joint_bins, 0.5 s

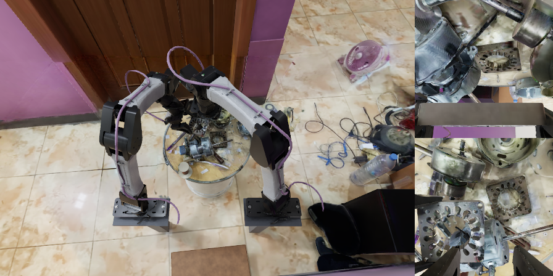R joints 42 110 107 -81 8 56, 302 -9 201, 17 -3 -99, -25 -97 -2, 37. L joints -17 111 86 -68 36 -91, 307 54 135, -21 -55 -81, 96 -27 -7, 73. Camera -181 -27 968, 45 2 -89, 0 -100 -2

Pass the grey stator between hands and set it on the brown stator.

128 131 128 128 126 129 101 128 128 125 132 128 128 89
